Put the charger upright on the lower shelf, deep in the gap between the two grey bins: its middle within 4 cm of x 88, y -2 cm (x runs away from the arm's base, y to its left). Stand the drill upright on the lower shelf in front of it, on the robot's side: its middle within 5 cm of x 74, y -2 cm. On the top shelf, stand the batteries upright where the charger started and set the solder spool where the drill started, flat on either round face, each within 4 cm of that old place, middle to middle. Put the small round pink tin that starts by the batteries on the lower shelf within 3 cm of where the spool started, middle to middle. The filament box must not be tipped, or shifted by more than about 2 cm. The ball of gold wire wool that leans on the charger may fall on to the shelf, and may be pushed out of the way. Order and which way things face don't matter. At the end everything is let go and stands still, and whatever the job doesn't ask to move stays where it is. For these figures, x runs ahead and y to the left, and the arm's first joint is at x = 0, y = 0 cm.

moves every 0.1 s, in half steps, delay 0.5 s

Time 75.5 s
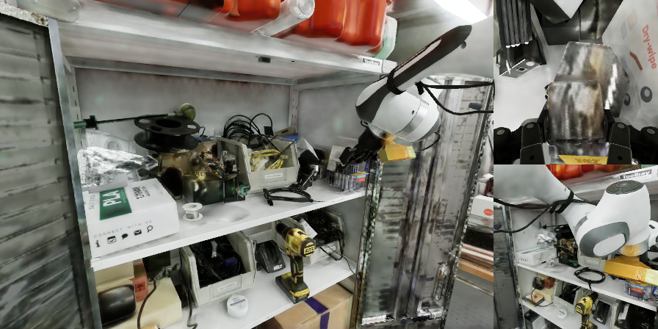C512 R588549452471578556589500546054e614469304

R502480481
R501488488
R500498496
R501504502
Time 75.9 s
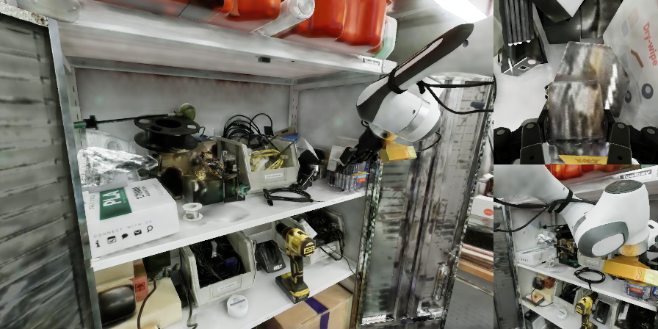C512 R588547450470577556588500547054e614468302

R501506506
R500504509
R500502509
R498502510
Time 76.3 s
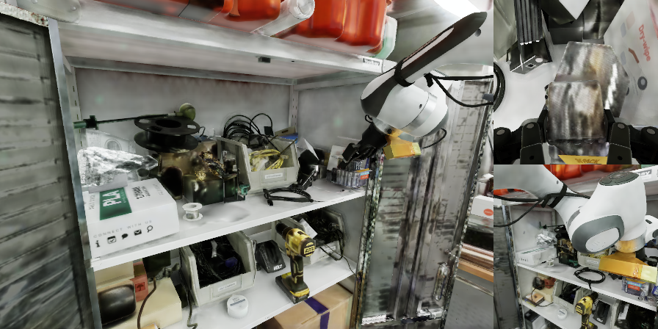C512 R588545448470577557588500547054e614466299

R498502510
R498502510
R498502510
R498500510
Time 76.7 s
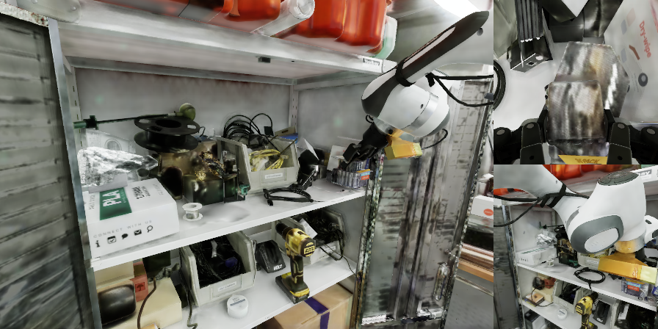C512 R588545447470577556588500547054e614466299

R498498510
R499496507
R500498504
hold
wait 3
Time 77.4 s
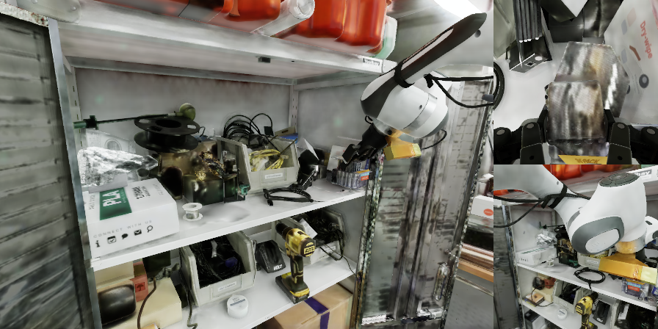C512 R588545448470577557588500547054e614467300

R494492470497504499490
R487484442496506497490
R484480426495508498490
R470480406494510496490
R460480390492508497490
R456484386492508497490
R448490387494506496490
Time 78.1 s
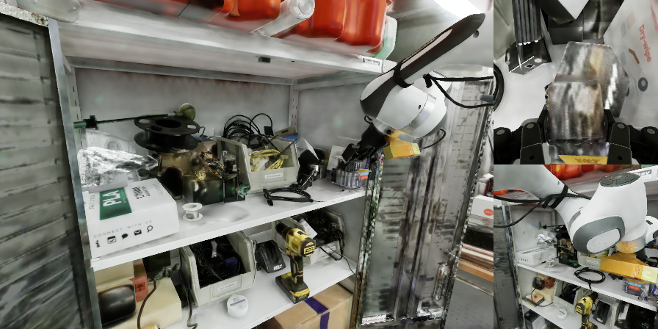C512 R587545448470577557589500547054e614466299

R443496392494504496490
R441500395494502496490
R457502414
R456500417496502497490
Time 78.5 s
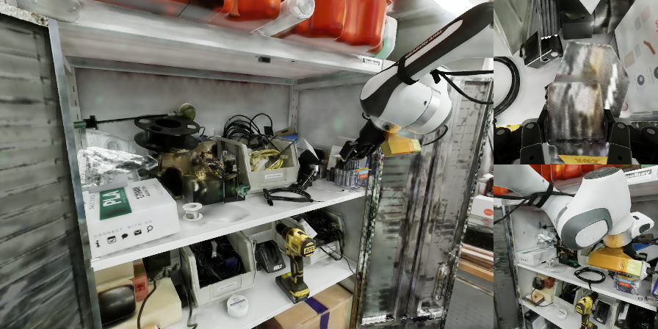C512 R581542439472579555589500545054e614464292

R456500417496502497490
R446500411496502495490
R456500423
R455500420496502497490
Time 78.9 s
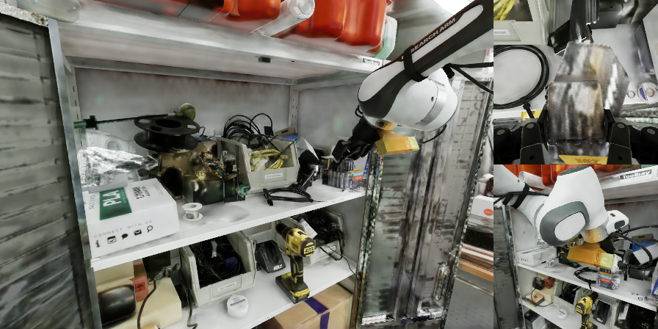C512 R570542427473581552589500546054e614461284

R454500418496502497490
R449500412494502496490
R460500422494502496490
R461500419494502496490
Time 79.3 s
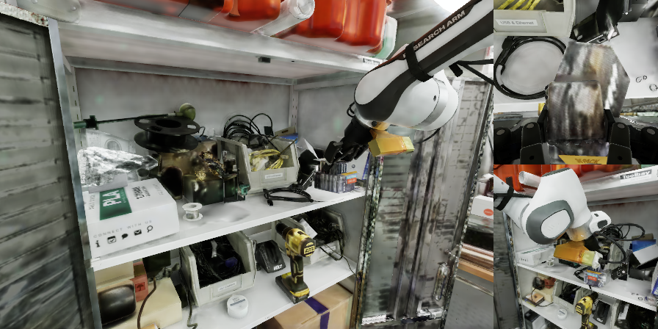C512 R561542419473582550588500548054e614460279

R460500417493502495490
R455502411493500495490
R466502421493502495490
R464502420495502494490
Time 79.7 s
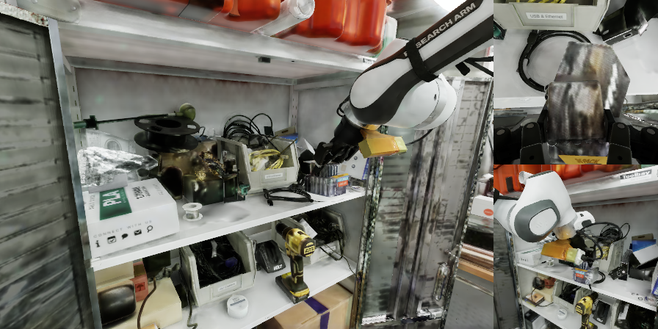C512 R552541411472583549587500549054e613459275

R462504421495502494490
R454504418495500494490
R465504428496502495490
R460506435498500496490
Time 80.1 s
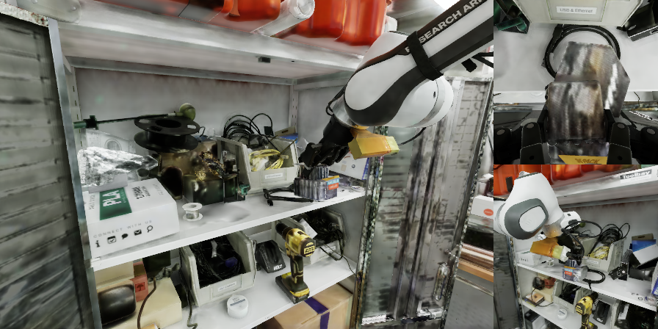C512 R543541403471584547586501551054e613459273

R455510439499500498490
R446514439501498497490
R458512449
R450516460504498500490
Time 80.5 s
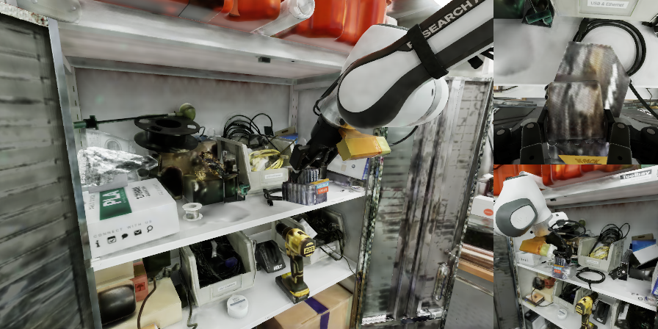C512 R534542395471584545585501553054e612459270

R440522471508496503490
R427528477510494506490
R440528482507496505490
R436530491508494507490
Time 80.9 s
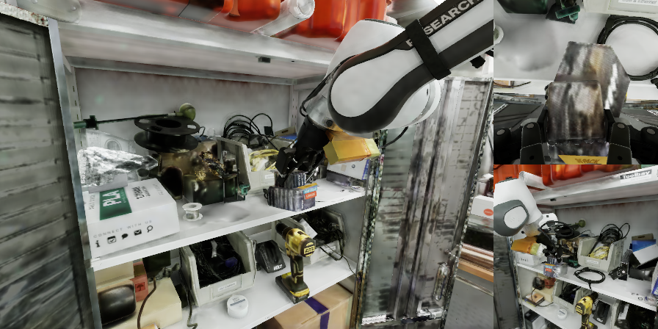C512 R523543387469585544582501557053e611459270

R430530503511492508490
R418528510511492510490
R414528528509494509490
R417524544505496506490
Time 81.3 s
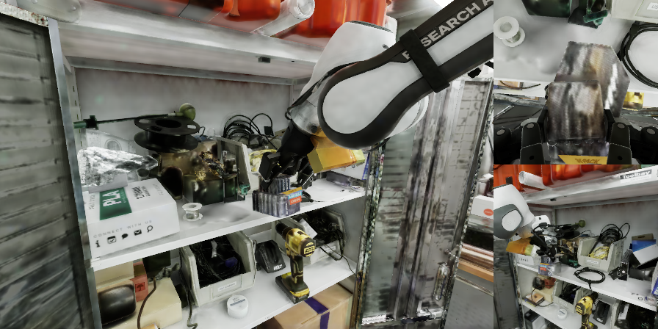C512 R514545384466582545580500560053e609459272

R436516546504498505490
R446508553
R455504549
R462502545
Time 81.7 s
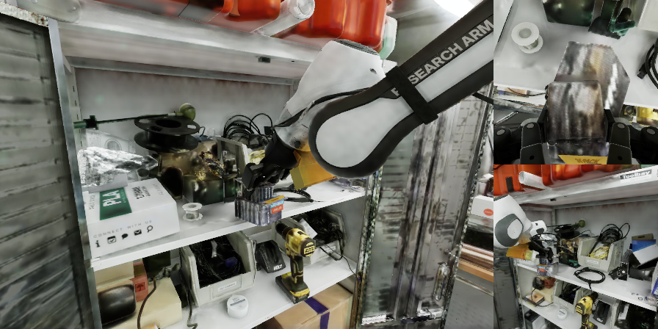C512 R503549384460578548577499564053e606461279

R471504536
R476508529
R481512520
R483514515
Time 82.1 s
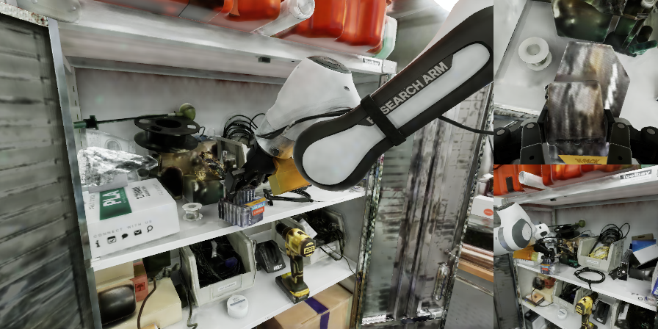C512 R495551391458577548575500566053e603464289

R486514511
R487514511
R491512509
R495510504498504496490
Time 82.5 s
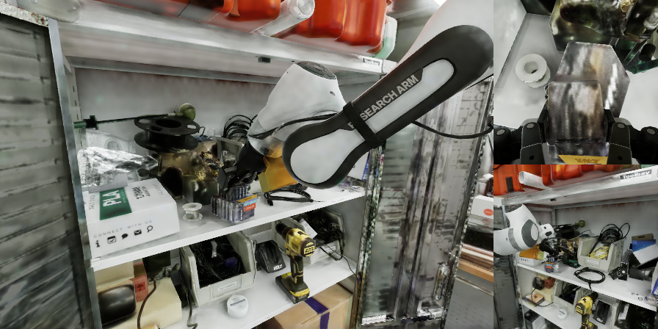C512 R491551396456576548575501566053e601467295

R498510501500504496490
R501508497500504496523
R501508497500504496523
R502506495500504496523
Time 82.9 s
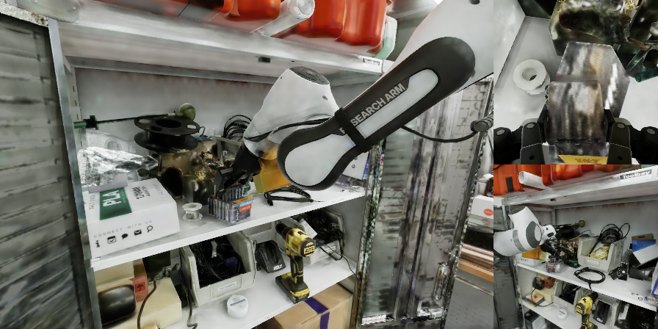C512 R489553399456576548575501566053e599468298

R504510494500504496516
R508520489497504495507
R509524487497504493500
R509524487497504495500
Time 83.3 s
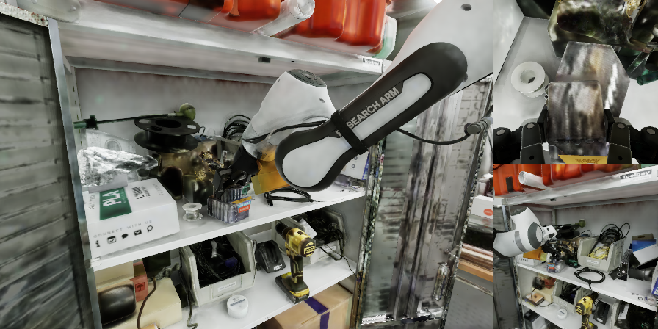C512 R488553399456576548575501566061e599469299

R508520489497504495500
R507514492
R506508495
R504502498
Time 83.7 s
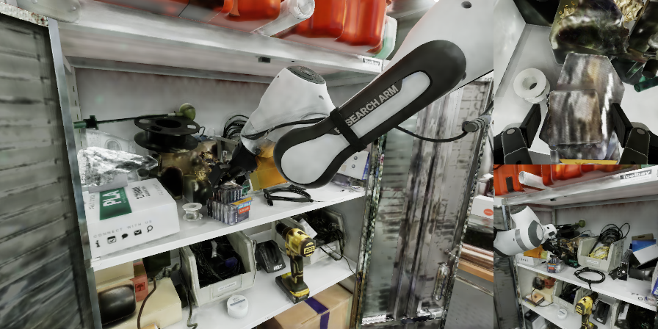C512 R487552400456575549575501566077e598469299

hold
hold
hold
hold
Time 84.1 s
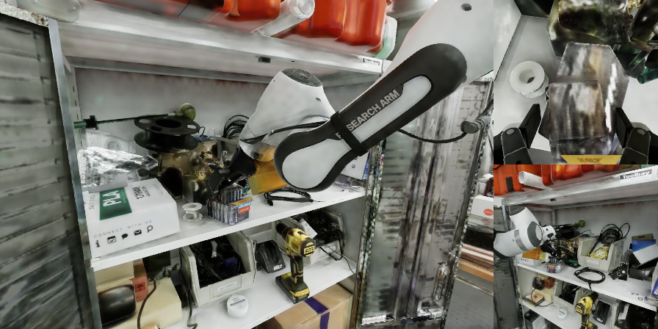C512 R488554399459577549576500565077e598469299

hold
R515472481
R530444466
R553422448500504500500
R572412437499506498500
R595432443497518495500
R611458453497528493500
R603480466497528493500
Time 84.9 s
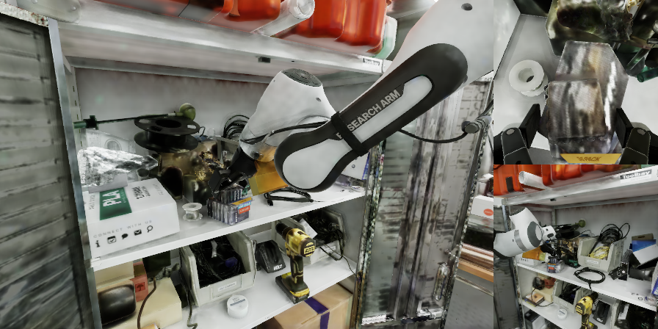C512 R489553398458577549577501564077e599467296

R602494473495534494500
R603498479493540495500
R586498485496536495500
R590496492498536496500
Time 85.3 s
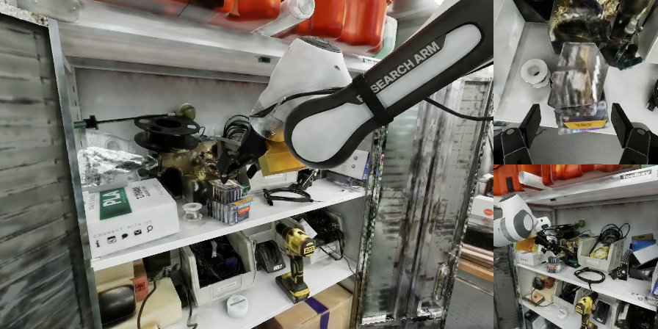C512 R500541391464578552583500556077e604462283

R594496497498538496500
R581498499498534496500
R584498508498536496500
R586498516500538496500
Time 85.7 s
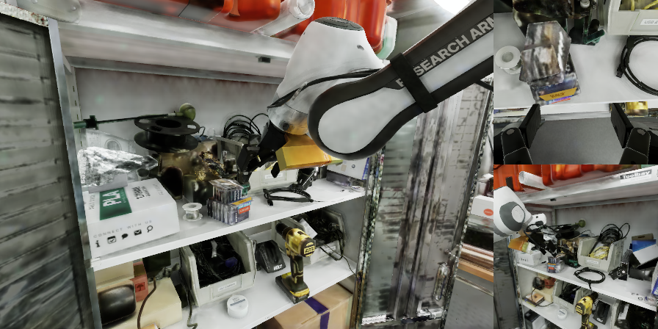C512 R512541389475580554591500542077e608460275

R578500520500534496500
R574502533501534497495
R572506543501534497495
R573508554503534496500
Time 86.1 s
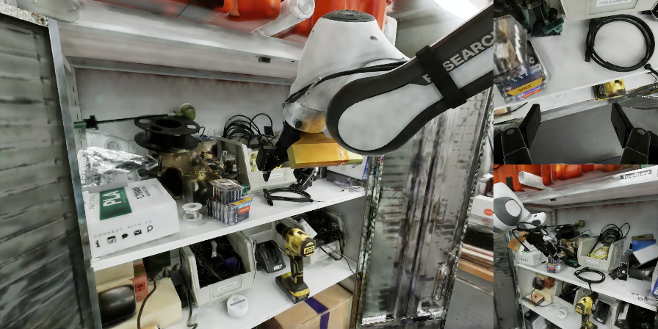C512 R526541389489582556598498522077e610459269

R567506565503532496500
R558508574504532498500
R550510580502530499500
R530510568501522502500
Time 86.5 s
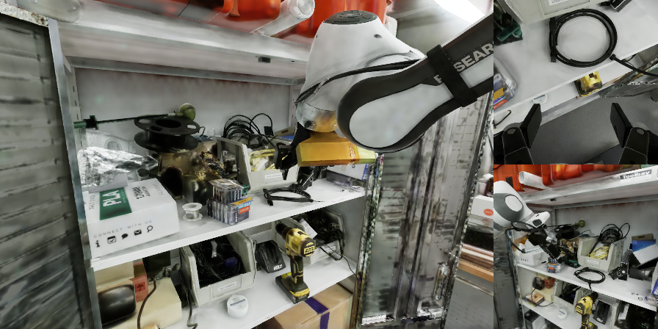C512 R537541393499582557600497506072e610459268

R528512571501522502494
R533512573500524500494
R541514580502528499495
R528512571500522500500
